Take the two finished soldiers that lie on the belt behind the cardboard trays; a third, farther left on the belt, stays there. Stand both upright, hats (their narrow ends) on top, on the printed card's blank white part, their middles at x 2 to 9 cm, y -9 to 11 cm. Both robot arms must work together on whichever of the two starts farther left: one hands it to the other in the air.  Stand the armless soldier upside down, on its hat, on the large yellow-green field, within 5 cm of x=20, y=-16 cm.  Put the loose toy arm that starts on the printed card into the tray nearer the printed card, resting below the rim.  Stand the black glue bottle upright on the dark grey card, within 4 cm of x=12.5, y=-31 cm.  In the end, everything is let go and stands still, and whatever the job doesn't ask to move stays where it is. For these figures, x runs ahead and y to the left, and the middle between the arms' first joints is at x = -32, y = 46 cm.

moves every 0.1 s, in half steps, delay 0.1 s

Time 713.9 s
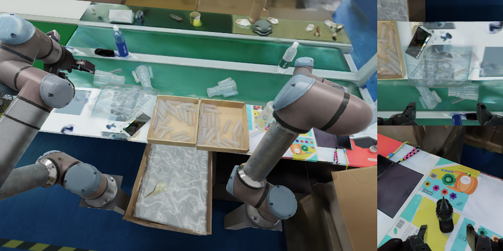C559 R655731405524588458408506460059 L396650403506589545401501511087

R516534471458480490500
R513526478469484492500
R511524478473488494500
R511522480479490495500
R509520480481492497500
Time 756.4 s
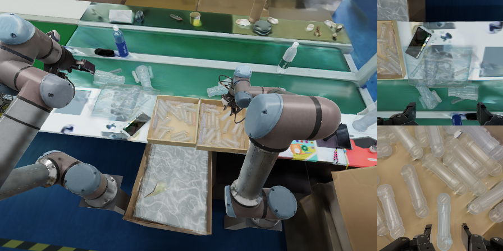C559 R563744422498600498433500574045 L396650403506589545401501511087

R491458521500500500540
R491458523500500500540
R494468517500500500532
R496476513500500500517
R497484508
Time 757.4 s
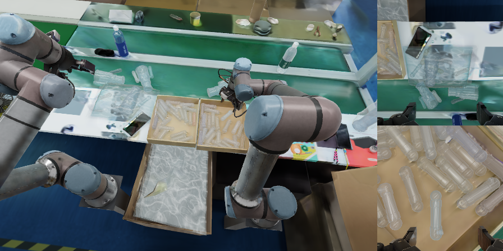C559 R561737425498600497433501574087 L396650403506589545401501511087

hold
hold
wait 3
R497502510
R488500542502508498500
R472498587503516493500
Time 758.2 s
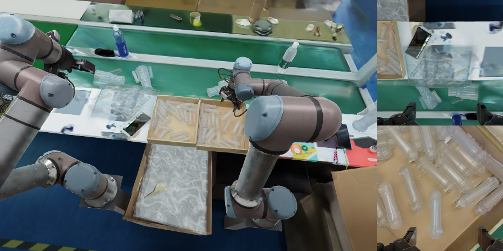C559 R561736426498600498433500574087 L396650403506589545401501511087

R450500630505526489500
R430502665506534487500
R413508684508540485500
R402514681508542487500
R404518661508538487500
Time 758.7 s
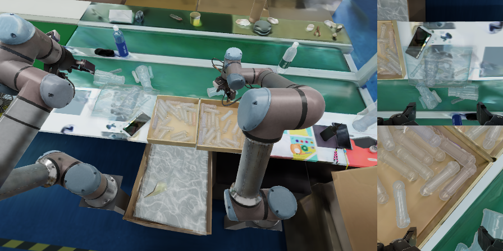C559 R553736446503600500444501583087 L396650403506589545401501511087

R421518624507530491500
R443514581505520493500
R466510547503512495500
R481508523502506498500
R491506511
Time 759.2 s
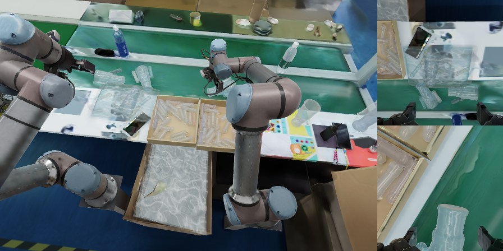C559 R543738463507600503457500590087 L396650403506589545401501511087

R497504505
R498504502
hold
hold
hold
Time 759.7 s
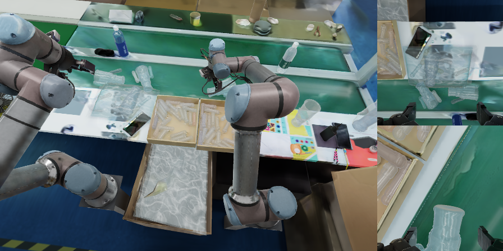C559 R542738464508600503457500590087 L396650403506589545401501511087

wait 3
R502510502500506500500
R503518504500510498500
R503528506502514498500
R503534508502516498500
R503536510502516498500
R503538508501516496500
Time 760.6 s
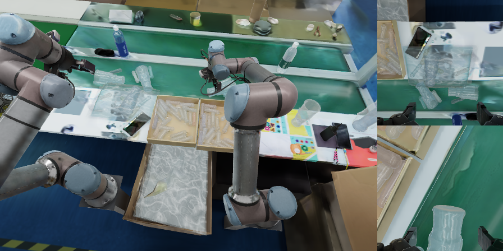C559 R542741465509600503462501592087 L396650403506589545401501511087

R505540505501516496500
R505540505503514495500
R505540505504512497500
R505542503502508498500
R504540501502506498500
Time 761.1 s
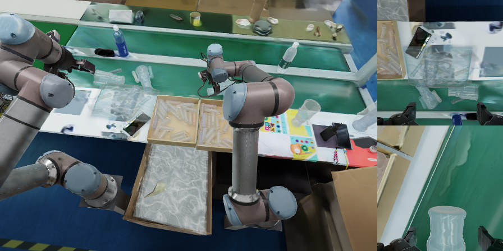C559 R543747466511599503469500595087 L396650403506589545401501511087

R504536501
R502528502
R502522500
R502516500500500500460
R500512500500500500460
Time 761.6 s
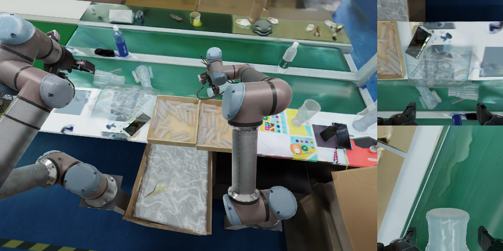C559 R543752466512599504471500596087 L396650403506589545401501511087

R500508500500500500460
R500504500
R500502500500500500460
R500502500500500500460
R500502500500500500460
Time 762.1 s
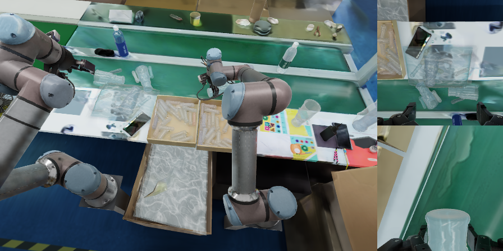C559 R543753466512599504471500596058 L396650403506589545401501511087

R500502500500500500460
R500492500500500500460
R500480500
R500470498496498503490
R500460498491494507490
R500452500486490512490
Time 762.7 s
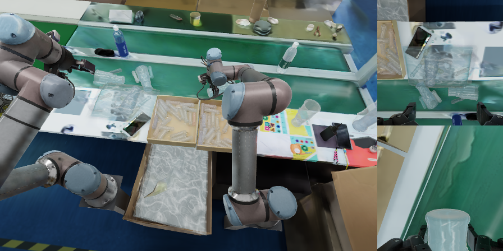C559 R543752465512599503471501596058 L396650403506589545401501511087

R502450500480486517490
R502448500475482520490
R502448498473480522490
R504448497471480522490
R503452495471480522490
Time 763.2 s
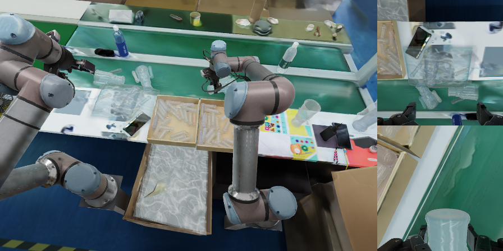C559 R543745465504600493463508593058 L396650402506589545401501511087

R503452495471480522490
R503452493471480522490
R505452493471478522490
R505452493471478522490
R505452493471478524490
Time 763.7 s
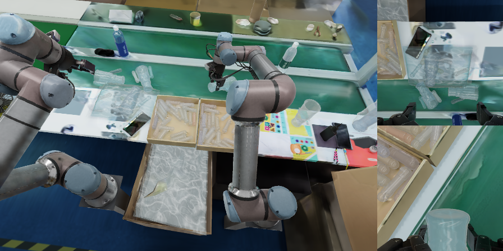C559 R544739464494597477452517586058 L396650402506589545401501511087

R505452493471480524490
R505464493476484518490
R503474495484490512490
R502484498491494507490
R502490500497498505490
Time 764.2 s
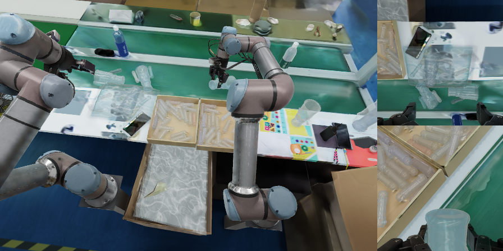C559 R544733463487592464442523578058 L396650402506589545401501511087

R502494500
R502494502
R500496502
R500496502
hold
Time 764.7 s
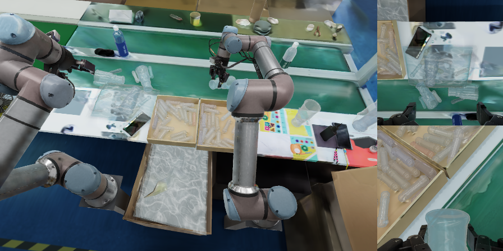C559 R545732463486592462441523577058 L396650402506589545401501511087

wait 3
R517498492498498498490
R562492469490492497490
R630486431480486499490
R701474381466476501490
R679476392470480502490
R721460348459472508490
R665468380469480506490
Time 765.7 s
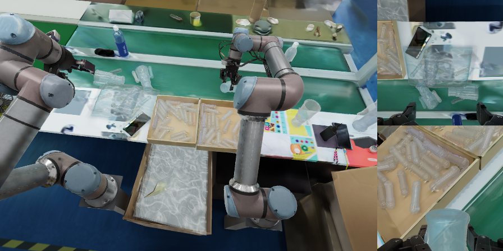C559 R564730453490587452436531570058 L396650402506589545401501511087

R704450332458472514490
R655460367465480513490
R690438316455472523490
R643450355464480519490
R671428306454474533490
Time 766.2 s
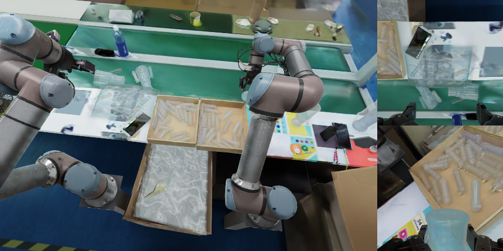C559 R591723431491576435426538555058 L396650402506589545401501511087

R626442349465480527490
R645422308457478538490
R645410286454476549490
R616424322461482540490
R609418317462482546490
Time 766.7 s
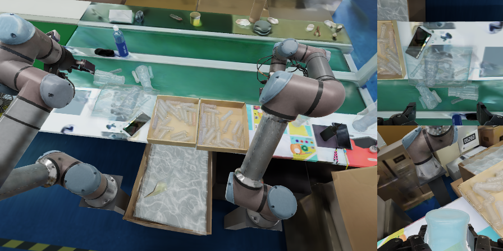C559 R613712404489559420414535537058 L396650402506589545401501511087

R590424336466484545490
R569436363473488538490
R547454402480492529490
R528472440488496518490
R514486468493498511490
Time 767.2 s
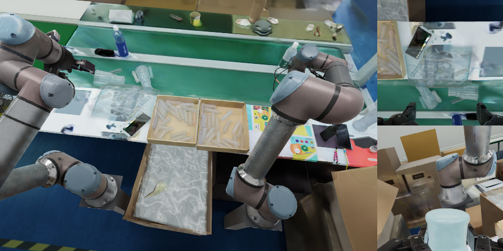C559 R626702382485542411406521526058 L396650402506589545401501511087

R506494483497498505490
R503498492
R501498496
hold
hold
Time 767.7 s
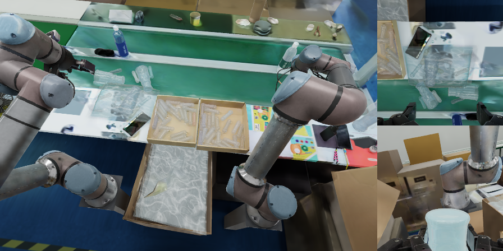C559 R628701379484540410405519525058 L396650402506589545401501511087

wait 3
R503508495495496505490
R509516491489492510490
R514524486482488513490
R516528484478486515490
R518532483476484518490
R518532483474482518490
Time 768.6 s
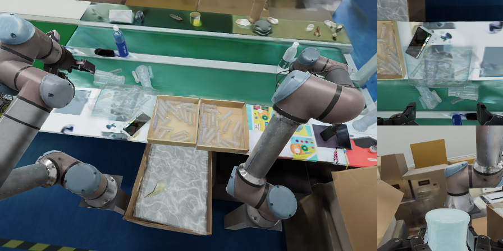C559 R629703377486534407403516520058 L396650402506589545401501511087

R516534484475482520490
R516534484473482520490
R514536486473480520490
R514536486473480522490
R511538490475482520490
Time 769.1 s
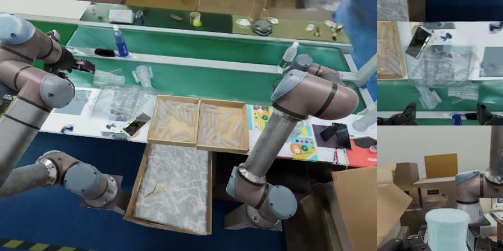C559 R632707375493520402401508509058 L396650402506589545401501511087

R507540493476484518490
R505536495484488512490
R502532498489492508490
R500526498493496505490
R500522498
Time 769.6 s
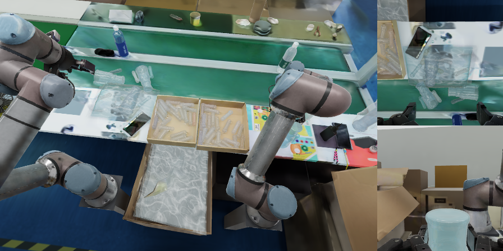C559 R633712374499509400400501501058 L396650402506589545401501511087

R500518500
R500514500
R500512500500500500529
R500510500500500500529
R500508500500500500529
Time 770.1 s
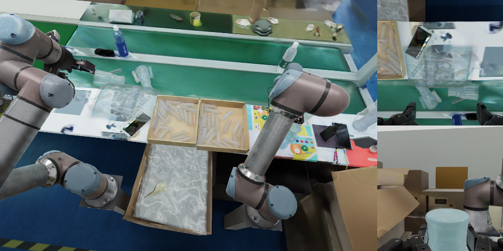C559 R633715374499508400400500501058 L396650402506589545401501511087

R500506500500500500529
R500504500500500500528
R500504500500500500513
R500490500
R500478502
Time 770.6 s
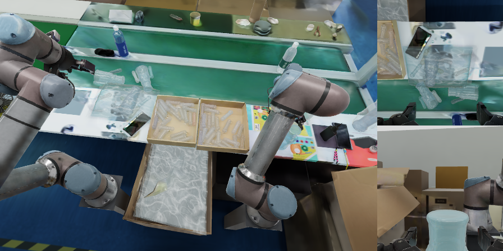C559 R633715374499508400400500501087 L396650403506589545401501511087

R498466502507498503500
R499458504513494506500
R499452504524492511500
R499452506530488514500
R497452507535488517500
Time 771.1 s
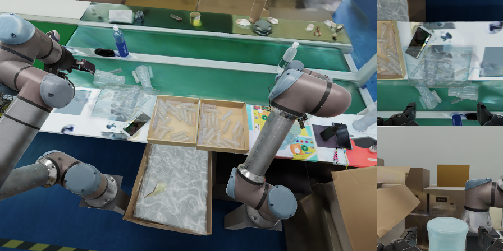C559 R633711374501512401400498499087 L396650403506589545401501511087

R497452507537486519500
R497452507537486519500
R497452507539486519500
R495452507539486519500
R495452507539486519500
